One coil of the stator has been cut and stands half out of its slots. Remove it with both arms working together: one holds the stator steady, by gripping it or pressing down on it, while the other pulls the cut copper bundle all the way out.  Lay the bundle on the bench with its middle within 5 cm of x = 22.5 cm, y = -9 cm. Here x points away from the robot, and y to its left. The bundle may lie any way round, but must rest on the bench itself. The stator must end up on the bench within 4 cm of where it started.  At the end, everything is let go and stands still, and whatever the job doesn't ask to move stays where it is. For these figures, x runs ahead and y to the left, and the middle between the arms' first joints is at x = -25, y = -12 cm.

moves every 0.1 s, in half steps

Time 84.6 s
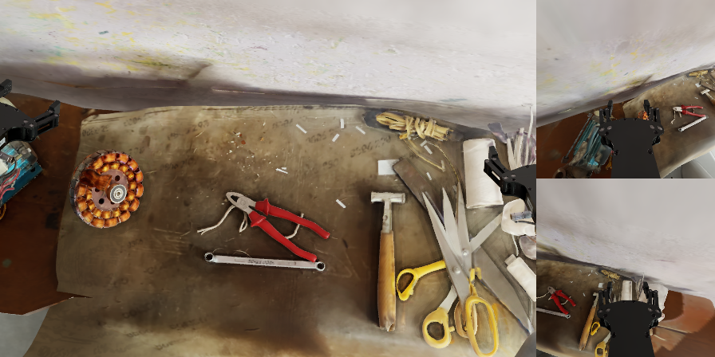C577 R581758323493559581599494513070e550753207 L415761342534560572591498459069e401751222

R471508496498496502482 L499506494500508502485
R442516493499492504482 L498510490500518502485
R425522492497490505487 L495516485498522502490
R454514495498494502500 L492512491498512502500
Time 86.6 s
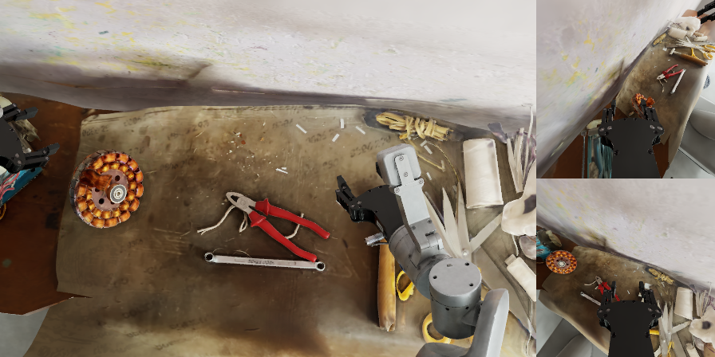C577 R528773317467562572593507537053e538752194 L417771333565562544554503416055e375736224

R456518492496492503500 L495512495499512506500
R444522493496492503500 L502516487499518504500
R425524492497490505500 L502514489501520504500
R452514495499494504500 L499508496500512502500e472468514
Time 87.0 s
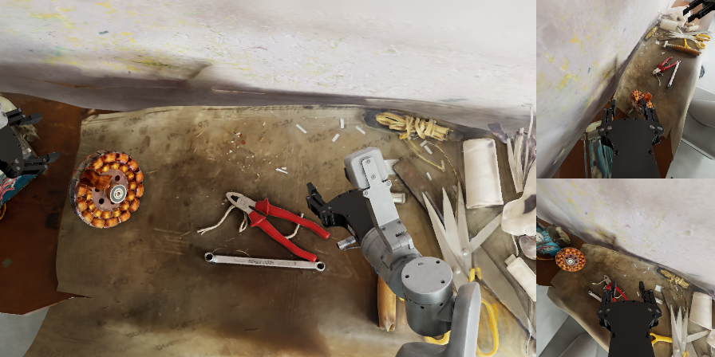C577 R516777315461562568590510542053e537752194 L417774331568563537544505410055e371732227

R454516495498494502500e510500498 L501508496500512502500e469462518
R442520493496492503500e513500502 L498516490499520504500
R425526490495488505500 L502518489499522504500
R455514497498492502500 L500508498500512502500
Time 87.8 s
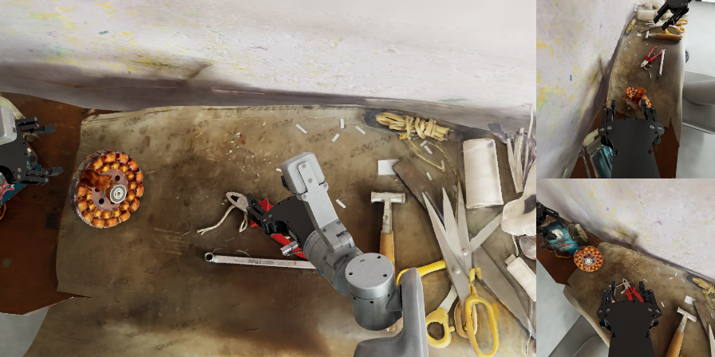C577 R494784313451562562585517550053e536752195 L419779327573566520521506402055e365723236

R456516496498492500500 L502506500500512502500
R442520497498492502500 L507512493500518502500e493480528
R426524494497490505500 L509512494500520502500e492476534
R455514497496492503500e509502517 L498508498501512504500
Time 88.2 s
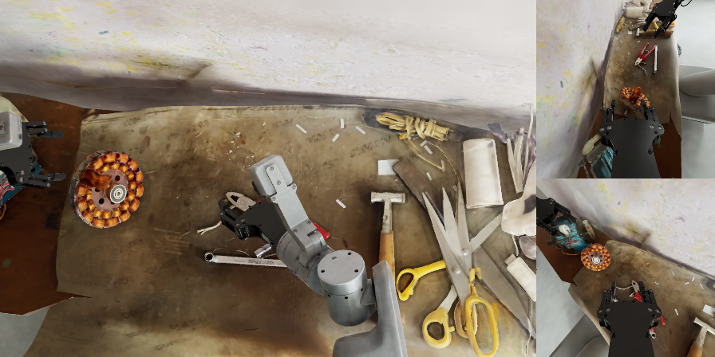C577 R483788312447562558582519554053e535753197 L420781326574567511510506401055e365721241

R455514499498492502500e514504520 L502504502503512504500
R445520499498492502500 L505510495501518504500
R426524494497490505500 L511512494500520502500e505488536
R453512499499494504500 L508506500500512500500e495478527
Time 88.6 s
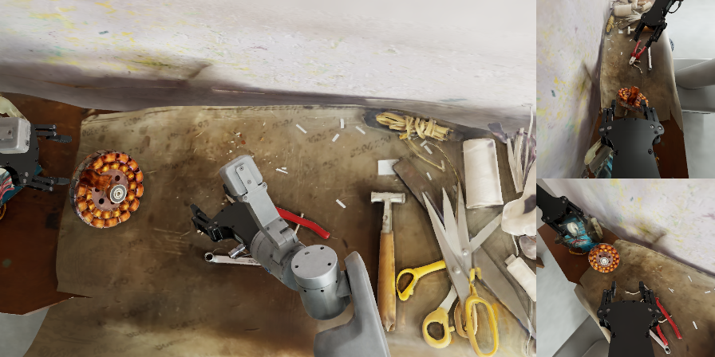C577 R473791311443562554578522558053e535753201 L422783324574568503498507400055e366720246

R455514501498494502500e509502525 L500506500501512504500
R443522501499492504500e510504533 L504508499503518504500
R431528499498488502500 L509514496500522502500
R457518500498492500500 L508508500500512500500e505486527
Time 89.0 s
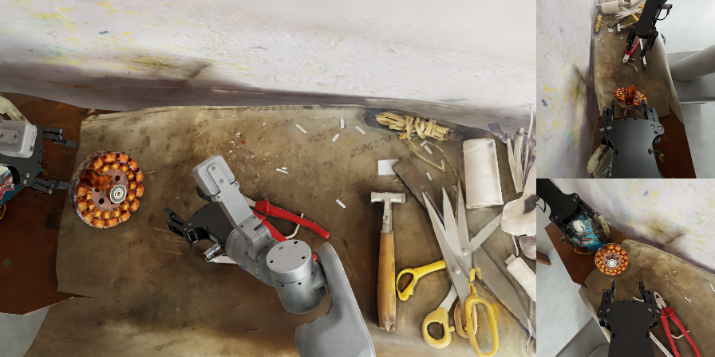C577 R462796311438561550574525562053e535754206 L423785323573569495486507401055e367719251

R454514503498494502500 L509506502500512502500e503484526
R442522503499492504500e497500537 L504510497501518504500
R433524501497490505500e499500545 L510510498502520502500
R460518504500492500500 L506506501500512502500
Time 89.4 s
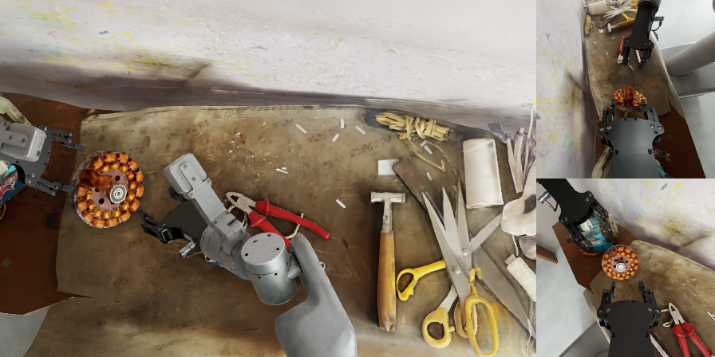C577 R452800312434560545570528565053e533754212 L424788323570570487475507403055e369717257

R469516508500494502500 L504504501500510502500
R467516506 L506504499500512502500
R469516506498496502500e505498536 L506504499500510502500
R473512505e514496538 L504502501500508502500
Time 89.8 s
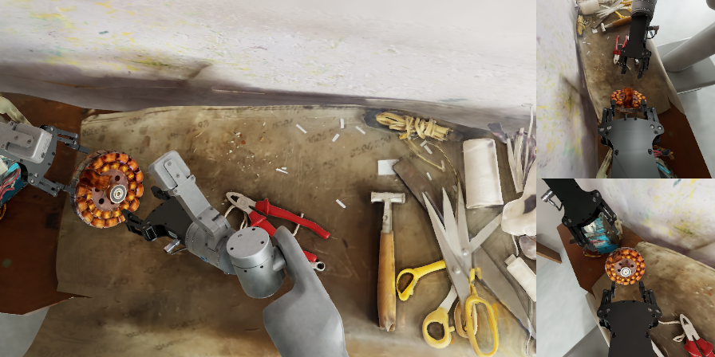C577 R445802313432559543568530567053e532753217 L425789322568571482468507405055e370714261

R485512507500496498500 L504502501500506500500
R487510505 L502502502500506500500
R487506505500496500500 L502502502
R486504503e510496522 L502500500500504502500
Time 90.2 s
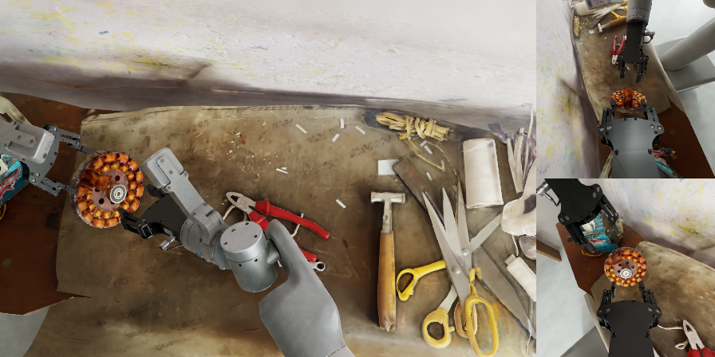C577 R443804314431559541567530568053e533753221 L426789322568571480465507407055e371713263

R488504502e515496524 L502500500e498482513
R493508503502498500500 L502502500502504500500e501478516
R490508502
R494504501 L496500503
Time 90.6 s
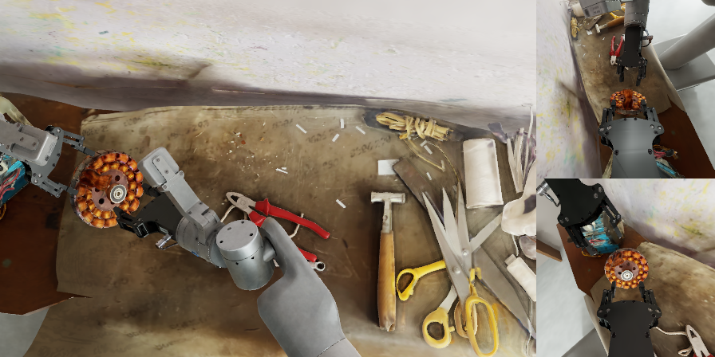C577 R441806314431559541566530569053e534752224 L426789322567571479463507407055e371710265

R496500499e509498515
Re511498514 Le502492508
Le502492508
hold
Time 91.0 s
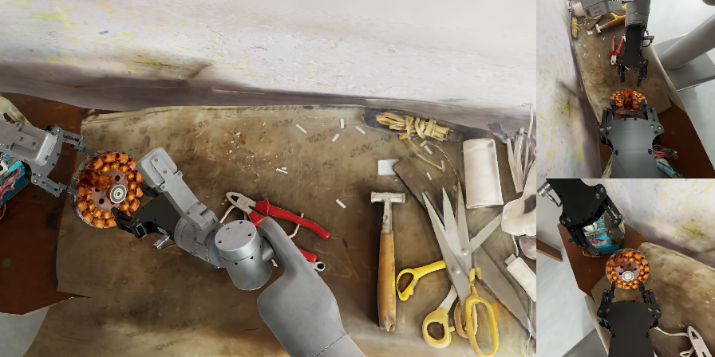C577 R441805314430559541566530569053e535752226 L426789322567571479463508407055e371709265

hold
hold
hold
R487514509498498500500 L511516496
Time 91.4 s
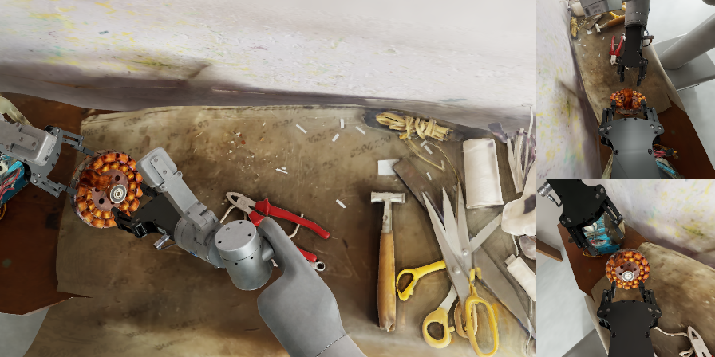C577 R441806314430559541566530569053e535752226 L426790322567571479463508407055e371709266

R476524515 L522526496
R472522516 L524530489
R479516508500498500500e496490529 L518524490
R485512507e502490530 L515518493e506494511
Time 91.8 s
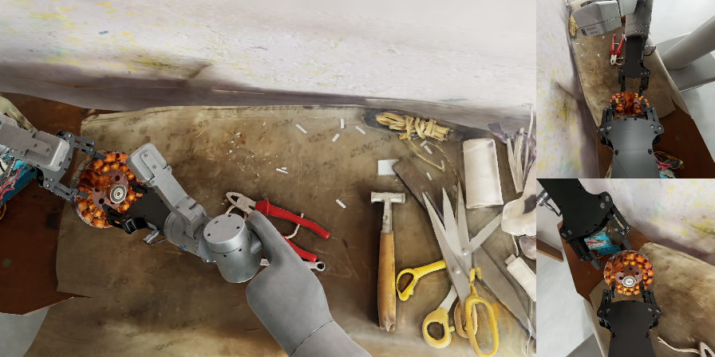C577 R436810316430559540565531569053e532750231 L430795321567571479463508407055e372711266

R490512510 L515516493e505490513
R489510508 L511510496
R487506505 L512508498
R491506504 L514508497
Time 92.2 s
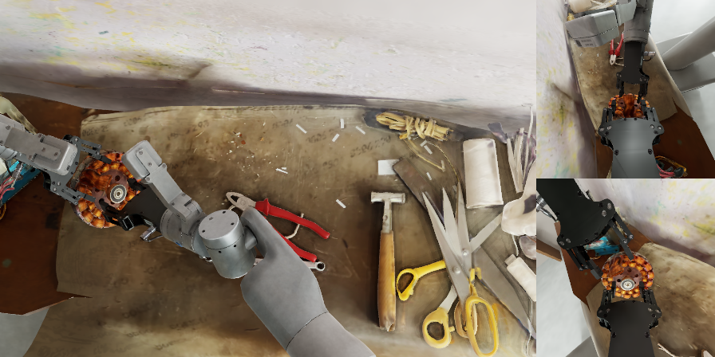C577 R435812318430559540565531569053e531749234 L432797320567571479463508407055e373710268

R491506504e504492522 L511510496
R491506506e505490526 L511510494
R495508507 L509510496e504492511
R497504505502500498460 L507506497498500500460e504490509
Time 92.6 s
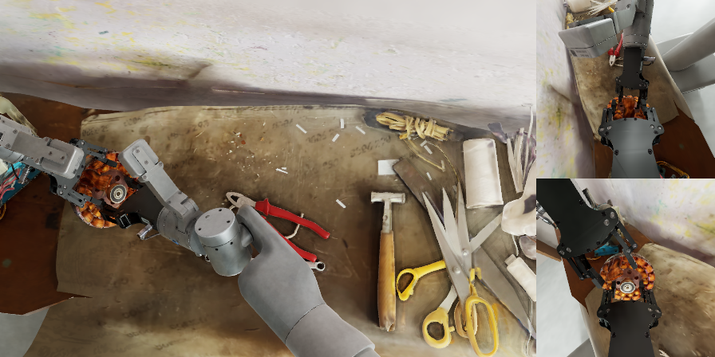C577 R433814319430559540565531569047e531748238 L433799319567571479463507407050e373710268

R496498501502500500460 L502500500500500502460
R498498500500500500460 L502498502500500500460
R498498500500500500469 L502500500500500500474
R500498500500500500469 L502500500500500500474
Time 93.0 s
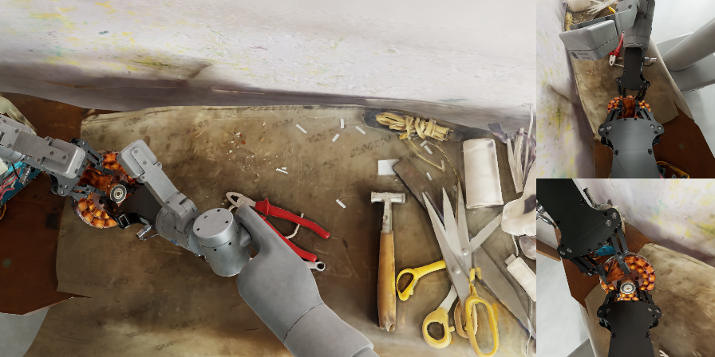C577 R433814319430559540565530569032e531748238 L434799320567571479463507407026e373709269

R498498500500500500469 L500500500500500500474
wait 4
L506496497
L509492496
L515488491
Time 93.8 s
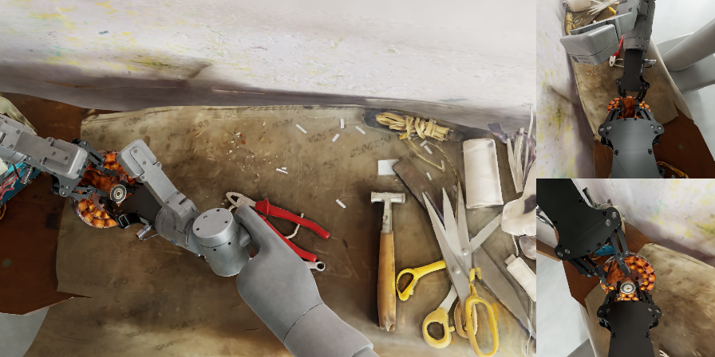C577 R433814319430560540566530569032e530748238 L435798319567571479464507407026e373709268

L518484490
L516484489
L518482488
L520482488
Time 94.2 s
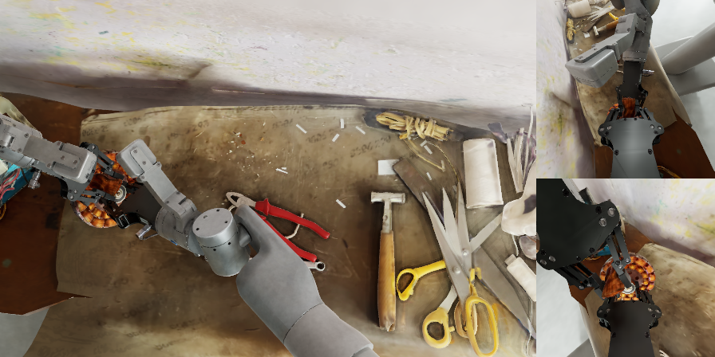C577 R433814319430560540566530569032e530748238 L438795317567571479464507407026e371707267

L520482490e492480502
L511488494e496484503
L502494498
hold
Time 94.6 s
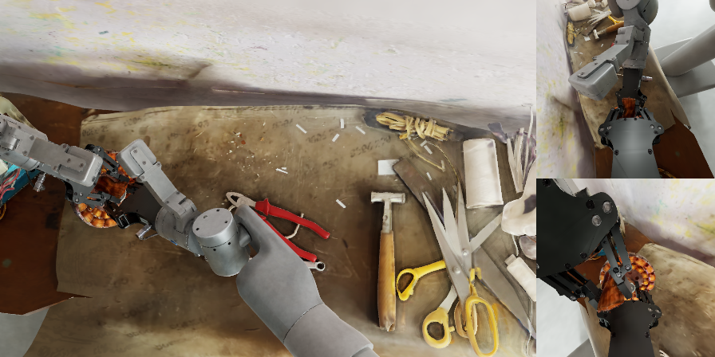C577 R433814319430560540566530569032e530748238 L441793316567571479463507407026e370705267

hold
hold
R500500500500500500523
R500500500500500500523 L500498500
R500500500500500500520 L502496500
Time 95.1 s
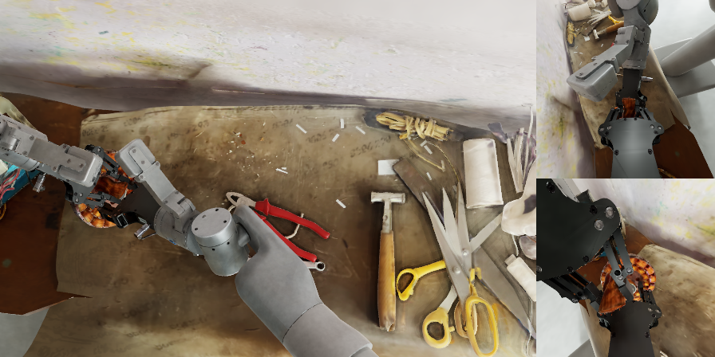C577 R432813319430559540565530569050e530748238 L441793315567571479463507407026e370705267

R504504499500500500506 L504494499500498500490
R507502497e518496511 L506494501500496502490
R509500496e525496512 L504494501
R531484490 L506492501500496502490
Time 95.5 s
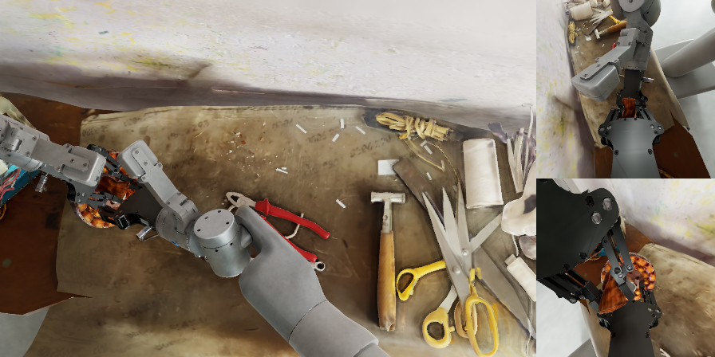C577 R433812318430559540565531569053e534748238 L442792315567572480466506406026e369704267

R545468479 L508492500500494502490
R560466474 L510492500500494502490
R565468477 L511492502500494502490
R566468481 L513492504503494504490
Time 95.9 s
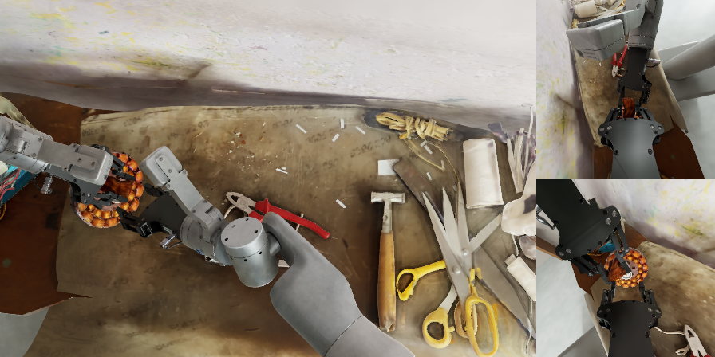C577 R444805314430559540565530570053e546749233 L444790316566573484470506405026e368703266

R540482488 L509494502
R543482490 L513496502500494502490
R556476485 L518496507501490504490
R573474486 L524494506501490504490
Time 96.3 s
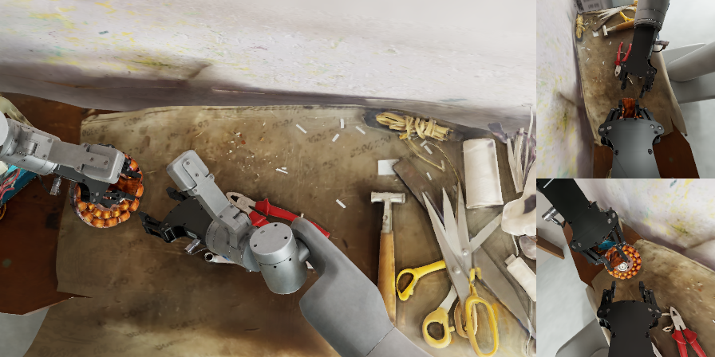C577 R452801311430559540565530570053e554749229 L446790316565575487474506404026e367702265

R547484491 L515494503500494502490
R547484493 L526500507501490504490
R559478489 L540502517503482506490
R575478489 L554500514503482506490
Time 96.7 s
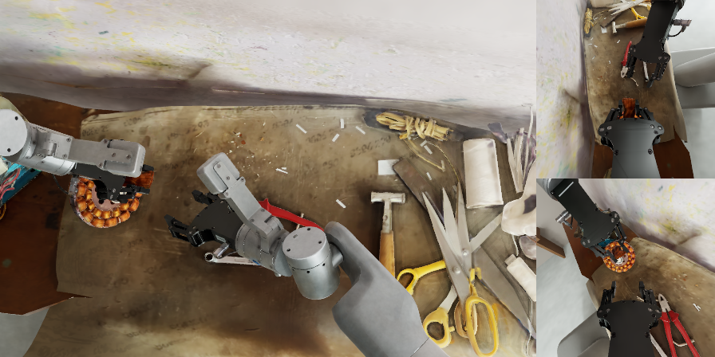C577 R463796309430559540565530570053e563747225 L451790319563577495484506402026e368702265

R546488493 L534500506501492504490
R546488495 L540508508500492502490
R557480491 L553518520501484506490
R578480493 L567520522499482506490
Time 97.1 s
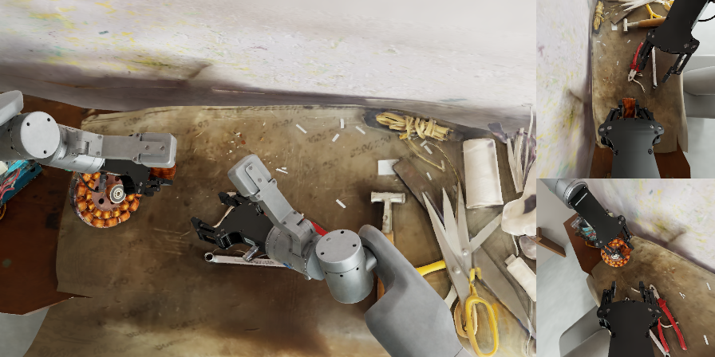C577 R475792307429559540565530570053e572744221 L460793323559581503496507400026e372705269

R548490495e524490477 L546510507498492502490
R548490497e520490478 L541516510501492504490
R558482493 L547530519501484506490
R577482495 L565534518501484506490
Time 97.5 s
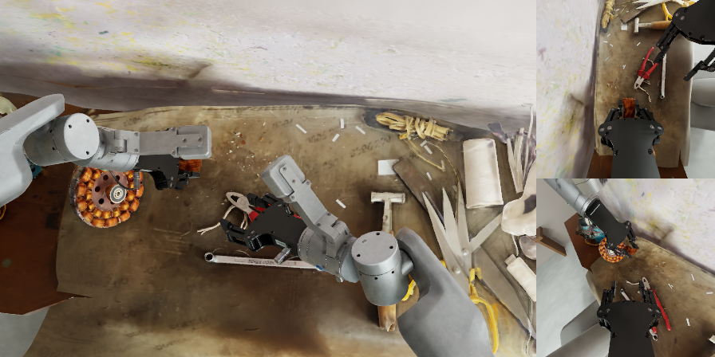C577 R486788306429559540565531570053e579740217 L469797327555583510505508400026e378709273

R548490497 L540522508501490504490
R548490497 L536522509500490502490
R558484495 L540534517499484506490
R579484499 L556542514499484506490
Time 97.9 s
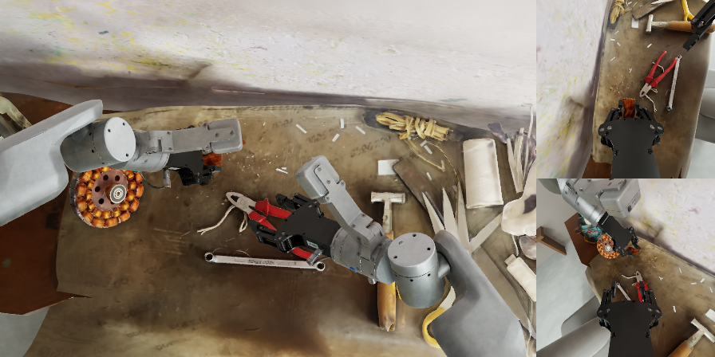C577 R497785305429559540565531570053e585735213 L477803331550585516515510402026e385714277

R553490498 L540526506500490502490
R553492498e519482482 L534532506499490504490
R560486496e522476479 L536546515500484508490
R577486499 L551552512501482506490e565552498
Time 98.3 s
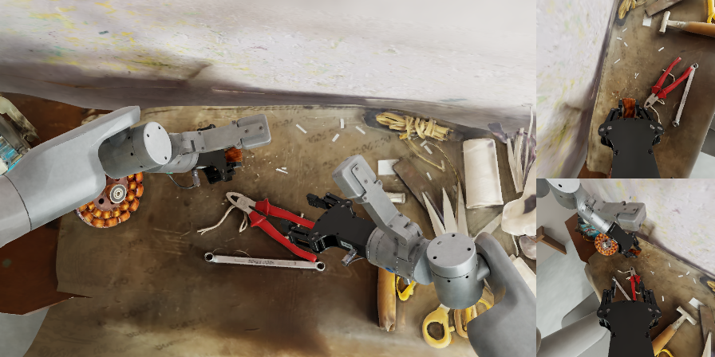C577 R508782305429558540565531570053e590730210 L484810334545587522524512404026e394720279

R549492499 L535534503500490502490e541538492
R520500500 L526536495498490502490
L519540504499488504490
L524540499499490504490
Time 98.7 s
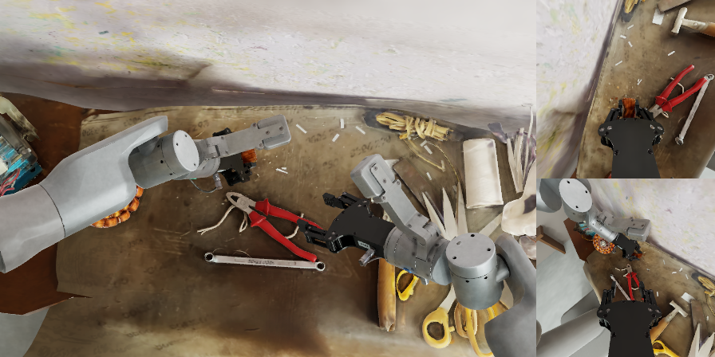C577 R512782305430559540565530570053e593728209 L489817335540588526531513406026e403726278

L519532502499490504490
L516526499498492502490
L514522499500494500490
L510514498
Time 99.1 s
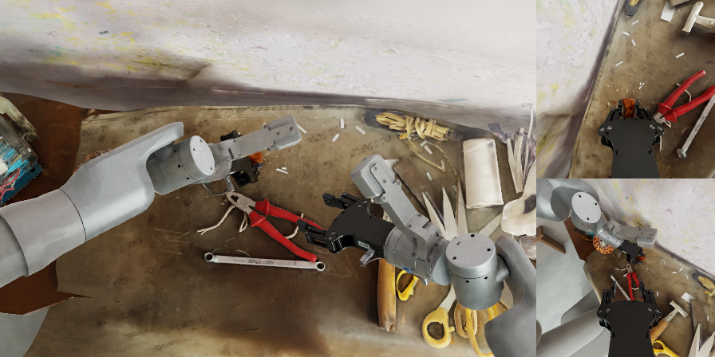C577 R512782305430559540565530570053e593728209 L491822336537589528536514408026e408729277

L507512497498498500490
L506510499
L508512498500498500490
L506514499
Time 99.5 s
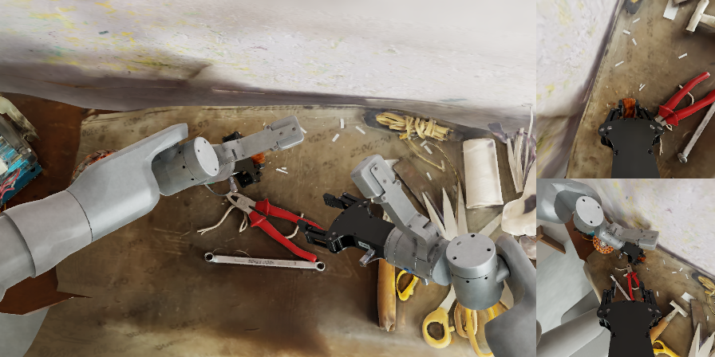C577 R512782305430559540565530570053e593728209 L492824336536589528537514408026e410730277

L507514497500498500490
L506512499500496500490
L506508497
L504504497
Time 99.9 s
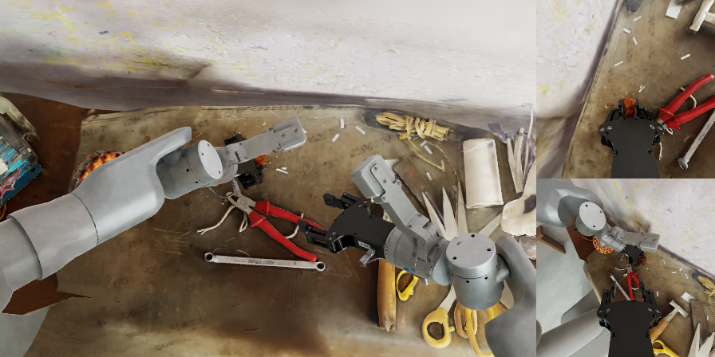C577 R512782305430559540565530570053e593728209 L492826336536589529538514409026e411731276

hold
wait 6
L500500500500500500514
L500500500500500500514
L500500500500500500513
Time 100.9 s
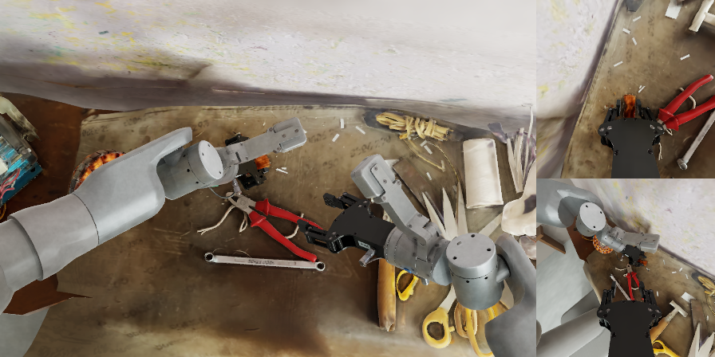C577 R512782305430559540565530570053e593728209 L493826336536589529539514409037e411731276

hold
hold
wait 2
L493480493
L483458487
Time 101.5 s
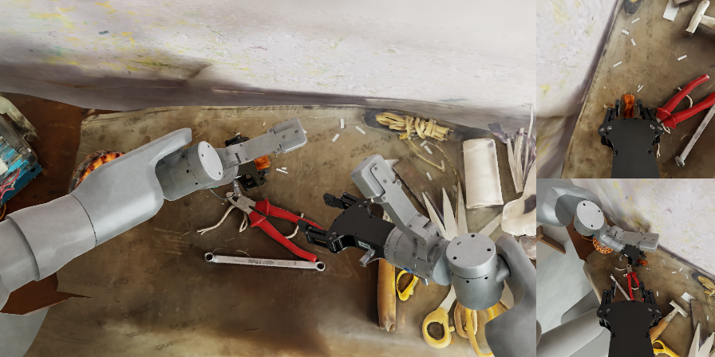C577 R512782305430559540565530570053e593728209 L492824335536589529539514409039e409731276

L470432479
L463414477
L461406477
L461408477
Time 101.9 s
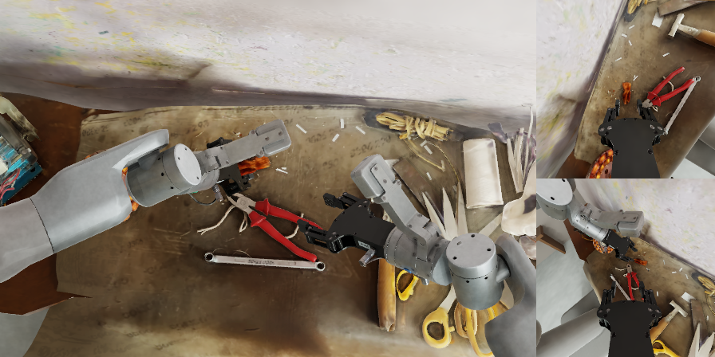C577 R512782305430559540565530570053e593728209 L485808329536589528539513409039e397727274

L475444488
L490480500
hold
hold
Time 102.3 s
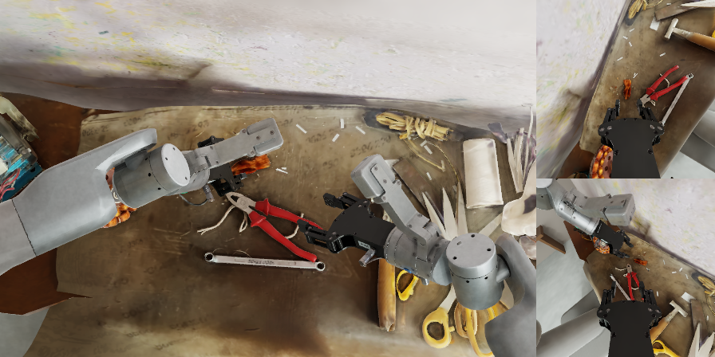C577 R512782305430559540565530570053e593728209 L484803328536589529539514409039e392725274

hold
hold
hold
hold
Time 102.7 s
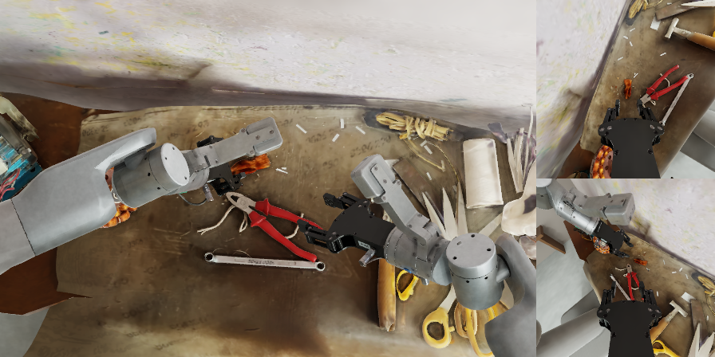C577 R512782305430559540565530570053e593728209 L483803329536589529539514409039e392725274

hold
hold
hold
hold
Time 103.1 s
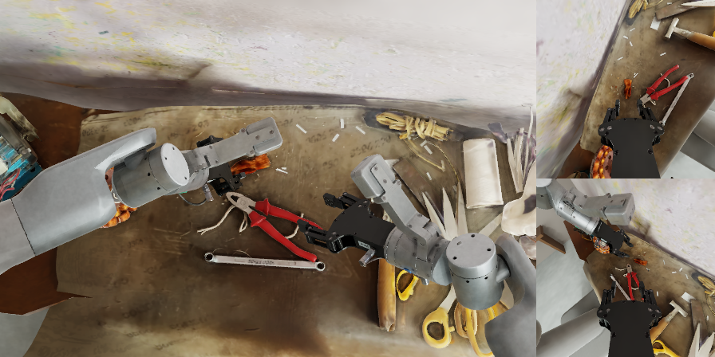C577 R512782305430559540565530570053e593728209 L483803329536589529539514409039e392725274

hold
hold
hold
hold
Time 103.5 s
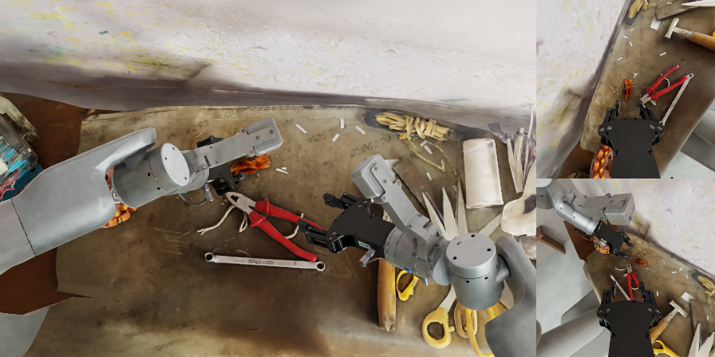C577 R512782305430559540565530570053e593728209 L483803329536589529539514409039e392725274

done
